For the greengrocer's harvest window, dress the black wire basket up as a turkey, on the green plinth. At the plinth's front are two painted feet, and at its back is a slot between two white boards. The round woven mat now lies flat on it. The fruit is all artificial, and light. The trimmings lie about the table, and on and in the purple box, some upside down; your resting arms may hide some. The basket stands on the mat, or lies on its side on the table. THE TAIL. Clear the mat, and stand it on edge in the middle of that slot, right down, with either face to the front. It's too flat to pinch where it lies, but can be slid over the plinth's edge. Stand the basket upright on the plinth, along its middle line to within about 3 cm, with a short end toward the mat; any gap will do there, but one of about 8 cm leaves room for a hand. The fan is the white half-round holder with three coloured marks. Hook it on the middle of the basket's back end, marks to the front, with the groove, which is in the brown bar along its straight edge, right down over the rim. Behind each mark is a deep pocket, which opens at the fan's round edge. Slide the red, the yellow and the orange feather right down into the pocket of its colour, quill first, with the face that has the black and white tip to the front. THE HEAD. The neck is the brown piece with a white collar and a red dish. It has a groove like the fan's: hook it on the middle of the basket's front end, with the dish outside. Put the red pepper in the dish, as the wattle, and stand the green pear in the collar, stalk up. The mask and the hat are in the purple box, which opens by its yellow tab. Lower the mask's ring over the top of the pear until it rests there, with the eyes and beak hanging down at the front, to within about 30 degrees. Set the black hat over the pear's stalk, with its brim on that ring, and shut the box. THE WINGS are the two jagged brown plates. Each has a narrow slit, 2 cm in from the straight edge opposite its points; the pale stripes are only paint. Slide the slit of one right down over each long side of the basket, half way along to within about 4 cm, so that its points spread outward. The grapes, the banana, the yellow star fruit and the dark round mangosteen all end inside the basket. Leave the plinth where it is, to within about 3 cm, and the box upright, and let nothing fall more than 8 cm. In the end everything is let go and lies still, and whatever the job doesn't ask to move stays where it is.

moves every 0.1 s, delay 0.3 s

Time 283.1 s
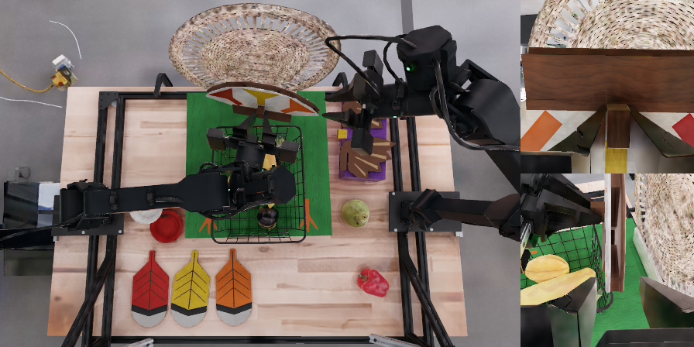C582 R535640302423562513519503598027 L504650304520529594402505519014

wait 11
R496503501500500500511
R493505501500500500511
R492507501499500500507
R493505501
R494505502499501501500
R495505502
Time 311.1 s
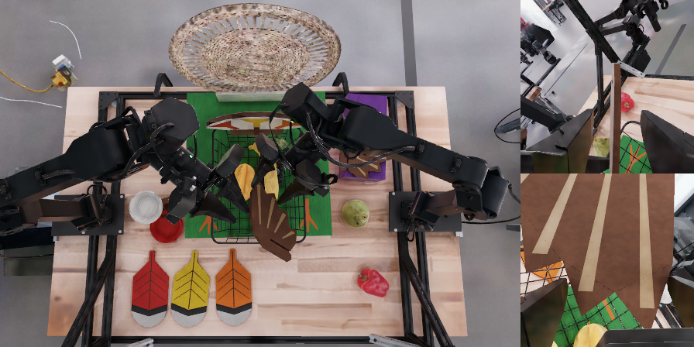C582 R506654260435540435425450544067 L495632249573533440434556450030

L530512476501500499500
L534515470
L519510482
L504503496
hold
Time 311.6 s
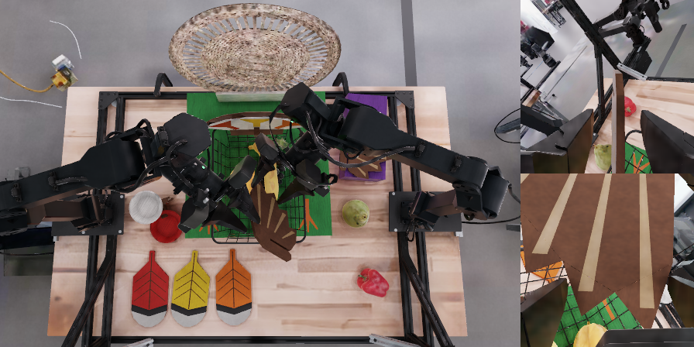C582 R506654260435540435425450543067 L504635242573533440434557451030

hold
hold
hold
L500501500500500500470
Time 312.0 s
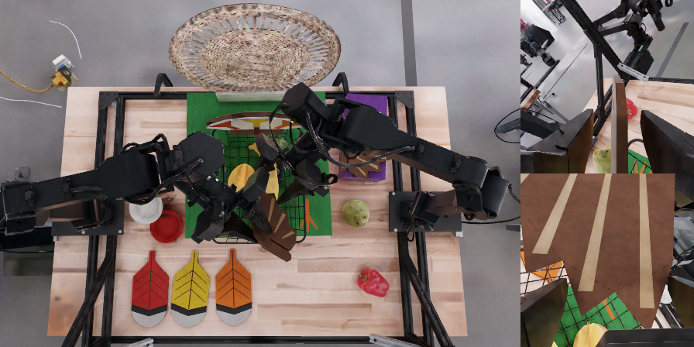C582 R506654260435540435425450543067 L505636241573533440434557451030

L500501500499500500470
L500500500499500500482
hold
hold
hold
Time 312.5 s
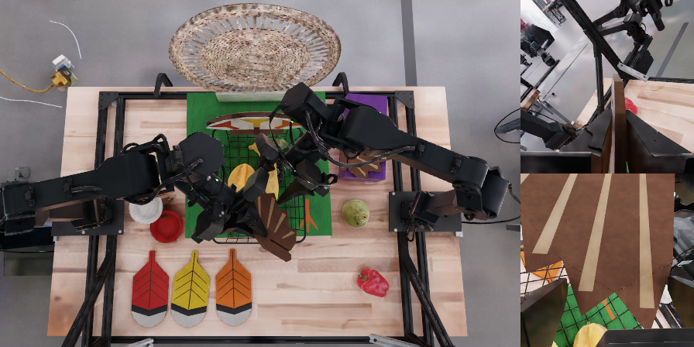C582 R506654260435540435425450544067 L505636241573533440434557451006

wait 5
R500500500500500500514
R500500500500500500514
R500500500500500500512
hold
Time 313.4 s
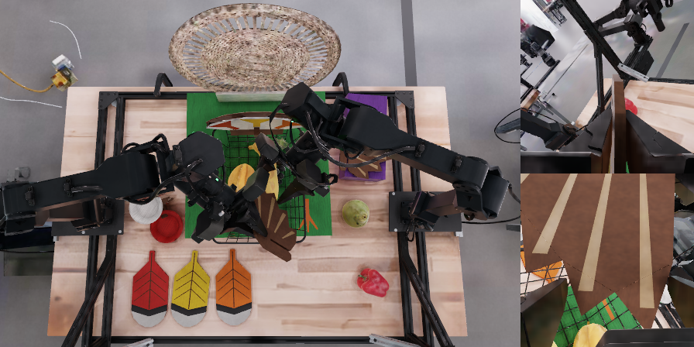C582 R506653260435540435425450544067 L505636241573533440434557451006

hold
hold
hold
hold
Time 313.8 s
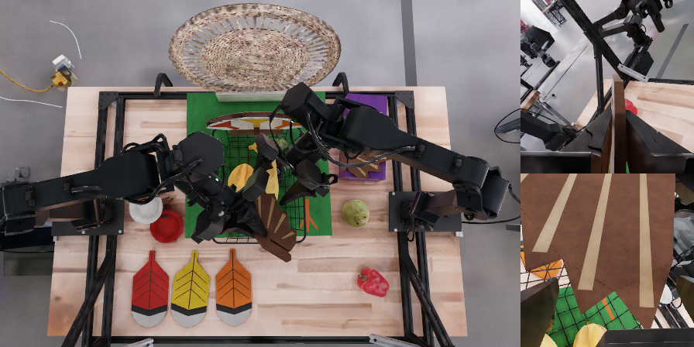C582 R506653260435540435425450543079 L505636241573532440434557451006

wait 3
R502499503
R507496508
R514492515
R520489520
R524485523
R525483521
R524482518499501501500
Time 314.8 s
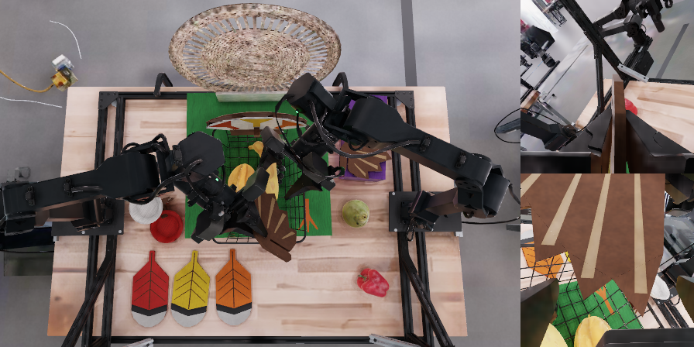C582 R510651264435540435425450543079 L505636241573532440434557451006

R520486513
R512491508499501501500
R505496503
hold
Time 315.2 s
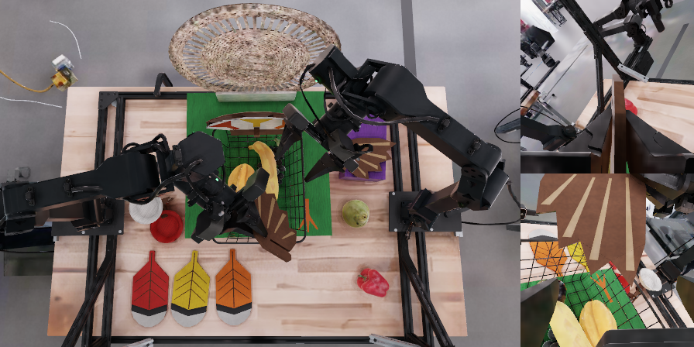C582 R520644273434539435426450545079 L505636241573532440434557451006

hold
hold
hold
hold
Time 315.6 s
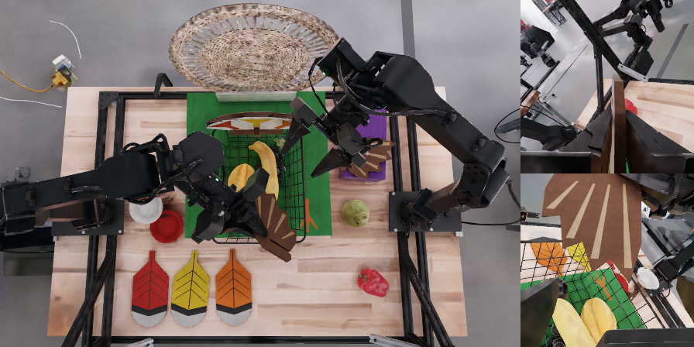C582 R521643274434538435426449545079 L505636241573532440434557451006

R502502503500502499500
R507511511501506495500
R516522522502512489500
R526534532502518484500
R538543539502523480500
R548550540502526476500
R559554539501529474500
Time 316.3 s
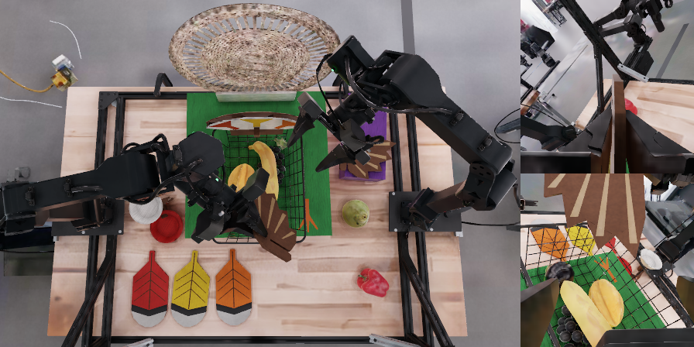C582 R526649280432546443427456552079 L505636241573532440434557451006

R568558534500532473500
R574559527499533473500
R577557517499533473500
R577555508498532474500
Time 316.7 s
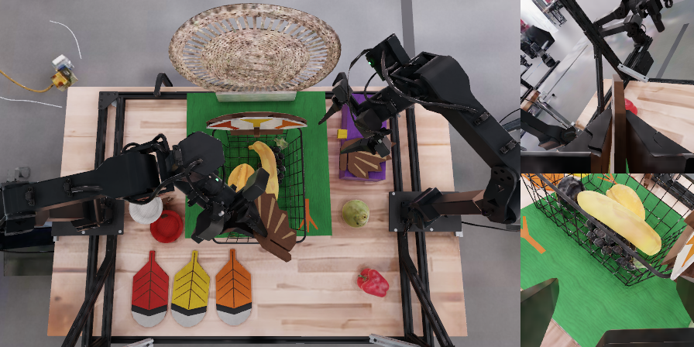C582 R551671297437573474443479580079 L505636241573532440434557451006

R572549500497529476500
R564543494496526479500
R552534490497521483500
R538525490498516488500
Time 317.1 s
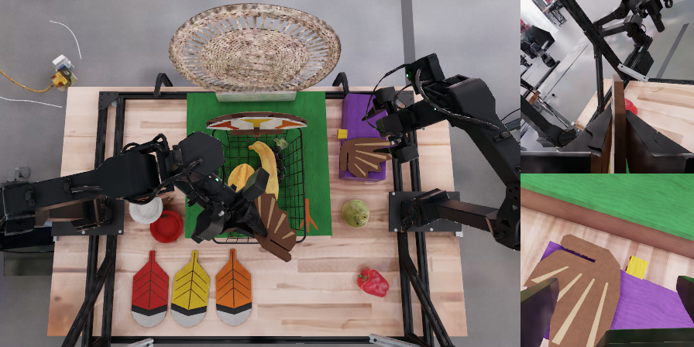C582 R578690300457590493473494596079 L505636241573532440434557451006

R523515493499510493500
R509506497500504497500
R502501499
hold
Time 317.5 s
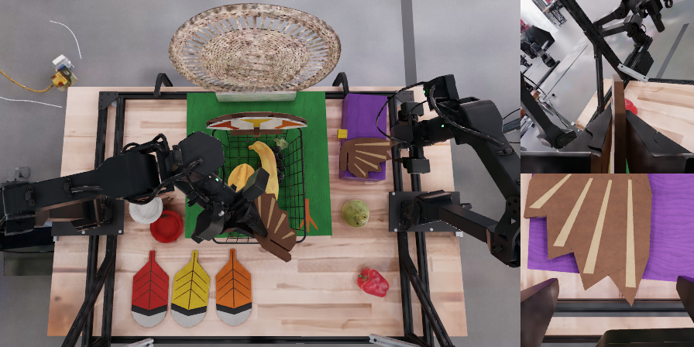C582 R597702297476597499499501600079 L505636241573532440434557451006

hold
hold
hold
L499501502500498501495
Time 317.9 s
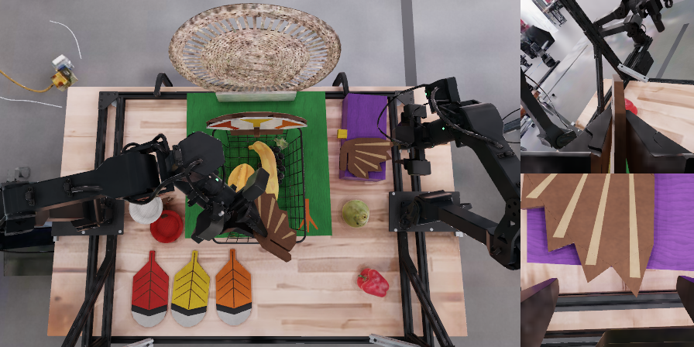C582 R598702296478598499501501600079 L505636241573532440434557451006

L494501508499494506495
L488504516497488512495
L480504523495483517495
L473507525493479521495
L466508527493476523495
L460508528493474523495
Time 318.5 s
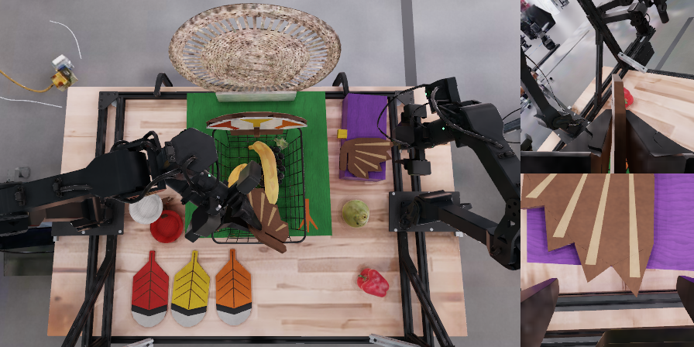C582 R598702296478598499501501600079 L502637245575539447434548442006

L456509527493474522495
L456509523494476520495
L459508518496479517495
L465506513497484513495
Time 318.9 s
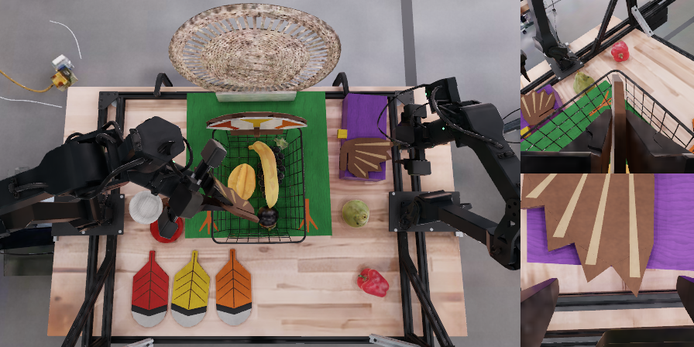C582 R598702296478598499501501600079 L485640256574561471450520416006

L479504508498490507495
L492502503499496503495
hold
hold
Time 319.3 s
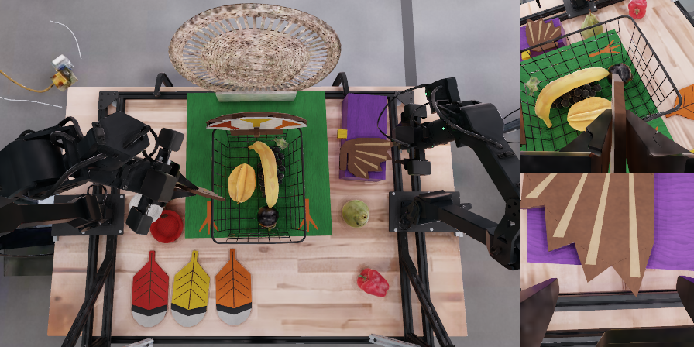C582 R598702296478598499501501600079 L471642262567573484469508405006

hold
hold
L501505502499497504495
L502515506498490512495
